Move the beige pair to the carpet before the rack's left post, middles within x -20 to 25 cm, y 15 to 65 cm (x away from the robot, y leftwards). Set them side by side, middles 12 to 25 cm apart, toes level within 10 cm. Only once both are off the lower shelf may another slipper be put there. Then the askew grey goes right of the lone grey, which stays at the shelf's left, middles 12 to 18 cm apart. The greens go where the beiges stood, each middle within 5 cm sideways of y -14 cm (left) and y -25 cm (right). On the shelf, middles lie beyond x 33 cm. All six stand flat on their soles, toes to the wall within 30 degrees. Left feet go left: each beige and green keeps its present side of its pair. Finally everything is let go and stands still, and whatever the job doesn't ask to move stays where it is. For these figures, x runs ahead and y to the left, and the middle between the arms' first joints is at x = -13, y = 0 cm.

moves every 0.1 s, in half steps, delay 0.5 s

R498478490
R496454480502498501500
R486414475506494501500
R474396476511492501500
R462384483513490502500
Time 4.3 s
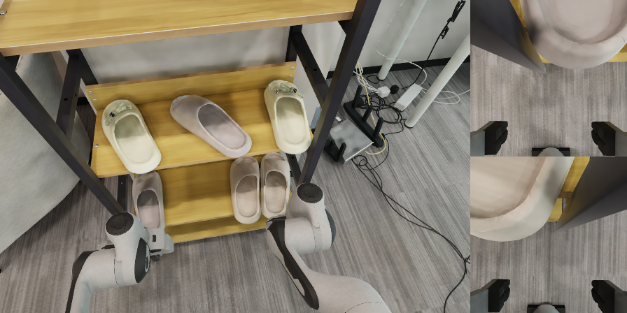C555 R550751344500600501598499518078e569668227 L426752323498600500599502514079e445667209

R457382487514488503500
R454382490514486503500 L513480496502500501500
R454382490514486503500 L526460493505502503500
R453382492513486504462 L565446508512504508500
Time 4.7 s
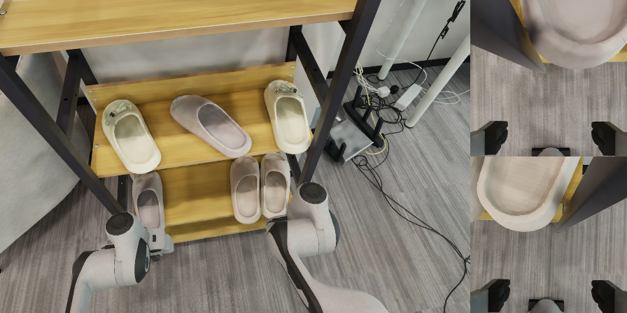C555 R548736340500600506598499521078e571672221 L426752323498600500599502514079e445667209

R453382495515486505462 L591450528515504510500
R452382498515484505477 L612464549519506512500
R448384501515484505500 L612468558521508513500
R447382507513482506510 L610472562521508513500
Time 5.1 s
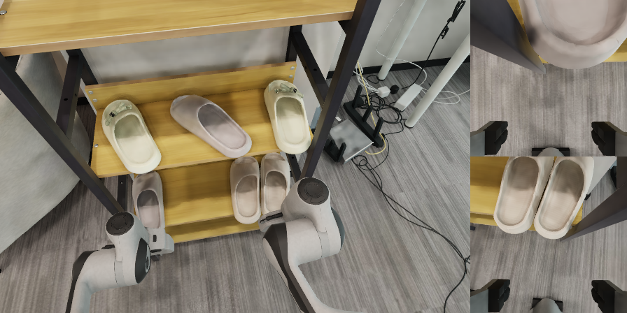C555 R538711338497598518595498530078e574676215 L428748323497600502599502513079e445668207

R447382512513482506500 L614474562521508513500
R446384518513482509500 L611474565523508512461
R444388523513480511500 L611476565523508512461
R439392537512478513500 L608476565521510511476
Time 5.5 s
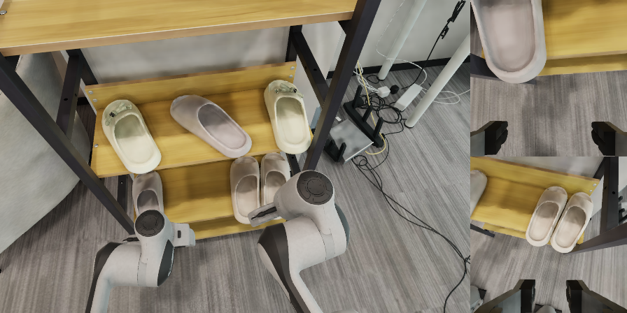C555 R528687337490595529591497541041e575675217 L449739331489598516599509509079e446669205

R438394547510476512500 L609476568521510511500
R434404561509474513500 L601478571522510509512
R431410566508474515500 L597482571521508508500
R431424571506476514500 L565490566513506504500
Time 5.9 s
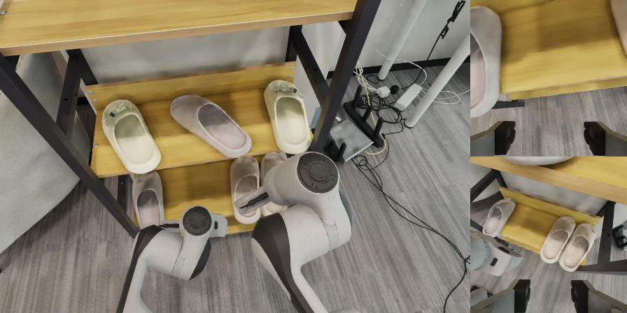C555 R517663340479591537585498553039e574670226 L473733343483593533599516504043e450666213

R431434571504480513500 L543496562509504504500
R441460560503486508500 L513500536
R452478547500490504500 L507502513
R476492521
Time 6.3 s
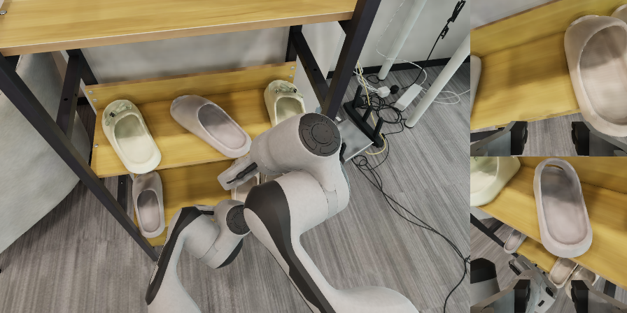C555 R503643351463585539574501567039e570663242 L494729356481585548597523499041e454663225

R493494505
R504498496
R504500497
hold
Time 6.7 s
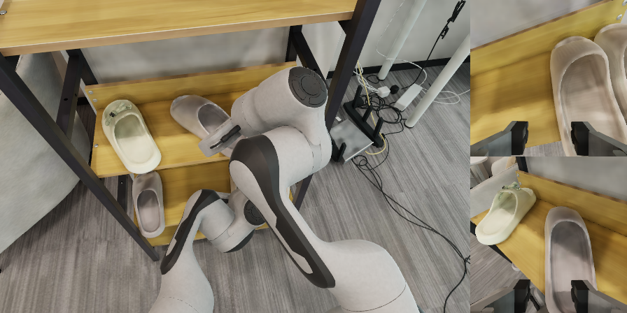C555 R491634364454581536566504575039e564660257 L500728364480583552597524498040e456662235

hold
hold
hold
L501512516491498500500
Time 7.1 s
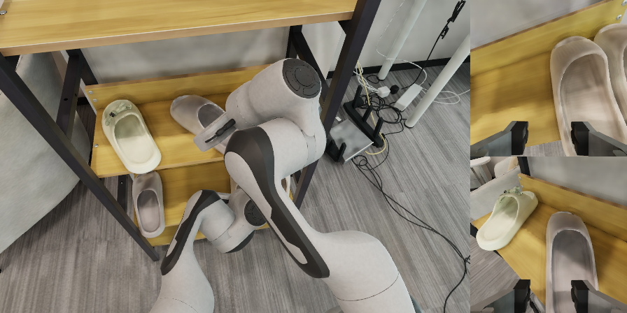C555 R490633364453581535565505576039e563660261 L500728364480583552597524498040e456662235

L503526535482494500500
L506544559479494498500
L508550569480496499500
L508548555487498500500
L506540546493498501500
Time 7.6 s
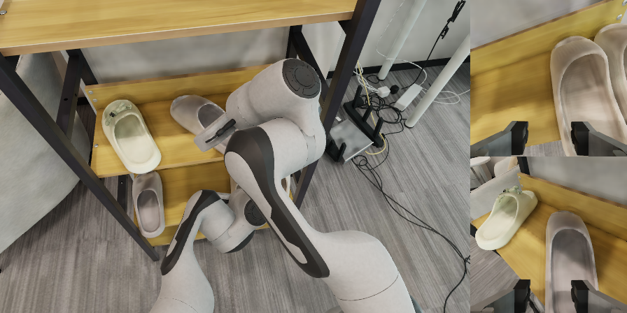C555 R490633364453581535565505576039e563660260 L500729364479584551597525498040e455662239

L502526532
L503522521
L504510511
L502502505
